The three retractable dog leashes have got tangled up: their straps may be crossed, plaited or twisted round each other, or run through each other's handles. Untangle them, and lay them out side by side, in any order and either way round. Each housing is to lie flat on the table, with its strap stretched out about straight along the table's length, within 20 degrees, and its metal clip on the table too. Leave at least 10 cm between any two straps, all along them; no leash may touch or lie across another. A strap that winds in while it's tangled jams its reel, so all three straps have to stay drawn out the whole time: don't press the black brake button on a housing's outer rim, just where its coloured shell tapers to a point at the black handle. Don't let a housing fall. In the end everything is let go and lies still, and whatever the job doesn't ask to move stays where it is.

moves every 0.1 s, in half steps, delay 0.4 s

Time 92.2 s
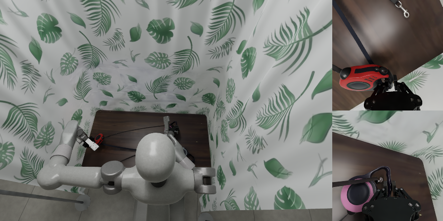C560 R530828406536558573586448499012e558796298 L368826364509599494443500418013e371729297

R527480539502492484490 L505504541
R529488528503496490490 L504502522
R529492518502498494490 L501502508
R531496512
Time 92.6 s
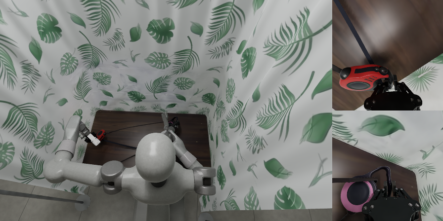C560 R533824417537552577576435508012e563792308 L369827374509599494440500420013e373735305

R529496511
R527496510501500498490e533486512
R530496509e535484513 Le499488504
R532490513503498495490 Le499486504
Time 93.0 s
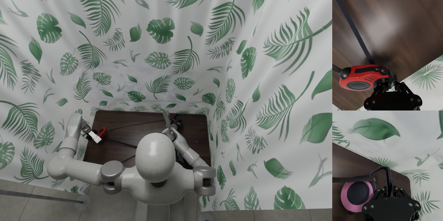C560 R538823421538550578572431509012e568790312 L370827377509599494440500420013e374736309

R529492511 L497498498
R527494510
R527496510
R518496506
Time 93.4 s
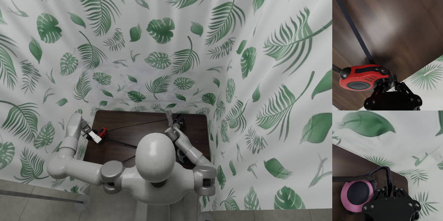C560 R543823423538549578571430510012e573788314 L370827377509599494440500420013e374736309

R508496503
hold
hold
hold
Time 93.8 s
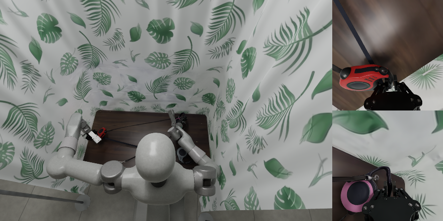C560 R548822424538548579570429510012e577786314 L369827377509599494440500420013e374735309

hold
hold
hold
hold
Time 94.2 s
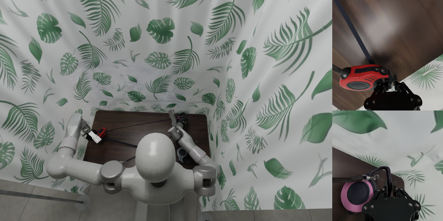C560 R548822425538548579570429510012e577786314 L369827377509599494440500420013e374735309

hold
R516502502502502501490
R534506504499506504490
R544510504498508506490
R544510504498508506490
R553516501497510510490
R562520500498512513490e532488493
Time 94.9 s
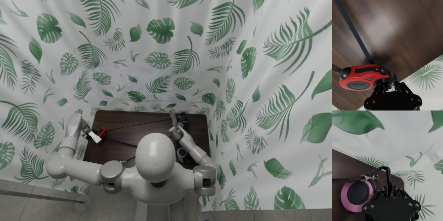C560 R550822425538548579571430508012e578786314 L369827377509599494440500420013e374735309

R570524496498512516490e537486490
R574522496498514516490
R575524495497516518490
R571526494496514519490
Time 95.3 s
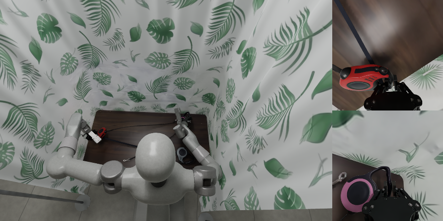C560 R559824426539552576577436504012e582785313 L370827377509599494440500420013e374735309

R571526487496518519490
R570526478498522520490
R543524454499528522490
R523520433500534520490
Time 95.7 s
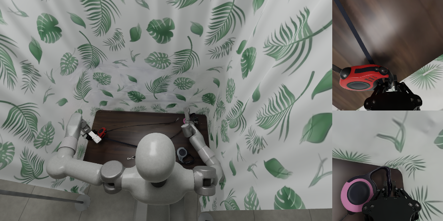C560 R574829426538559571586449497012e588783309 L370827377509599494440500420013e374735309

R500522424504534522490
R499524423504534522490
R498524420501536523490
R498522420501536523490
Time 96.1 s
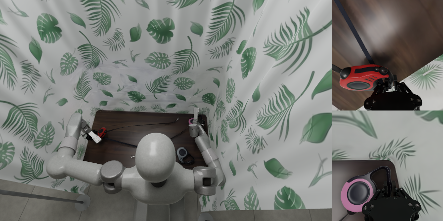C560 R584831420542564565590461481012e588785304 L370827377509599494440500420013e374735309

R496522430500530520490
R497522439501526516490e440524450
R497528456502518511490e444518458
R490540466502510511490
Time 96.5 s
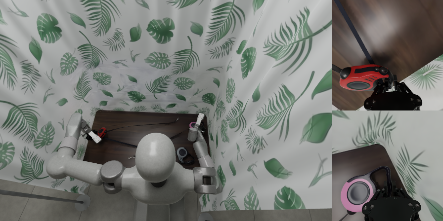C560 R585834405547569555587476456012e580791293 L370827377509599494440500420013e374735309

R493540475501506508490
R498538479499506504490
R498526486e478506487
R498518489e480504490
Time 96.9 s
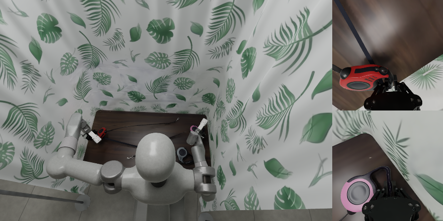C560 R585838395548572549580485442012e571795285 L370827377509599494440500420013e374735309

R495516489
R497516490
R497516490
R497516490
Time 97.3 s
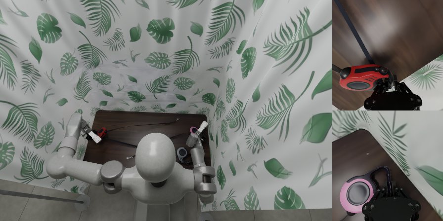C560 R585841393548572549578489439012e569796282 L370827377509599494440500420013e374735309

R497514490
R497514490
R497512490
R497512490
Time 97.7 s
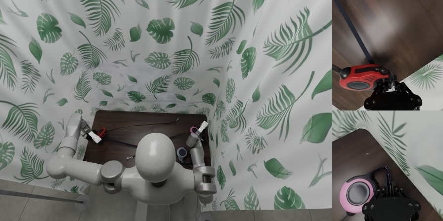C560 R585841393548572549578489439012e568796282 L370827377509599494440500420013e374735309

R496512492
R496512492
R497512490
R497512490
R496512492
R496512492
R496512492497498500519
R496512492497498500519
R496512492497498500516
R491516491496498502507
R491516491
R491516491
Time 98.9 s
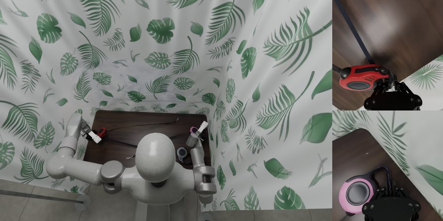C560 R586841393549572549578488439023e568796282 L370827377509599494440500420013e374735309

R491516491
R481498482
R469478471
R464462467
R466452468e450506470
